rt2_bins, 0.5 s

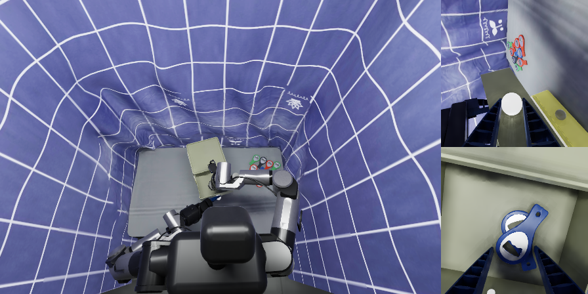R 376 -14 169, 18 9 -98, 49 -87 1, 58. L 301 -8 176, 52 -76 -38, -10 39 -92, 27. Camera 15 3 1351, 46 -3 -89, -2 -100 2

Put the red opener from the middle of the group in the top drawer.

0 128 126 164 128 128 127 114 128 128 128 128 128 128 255
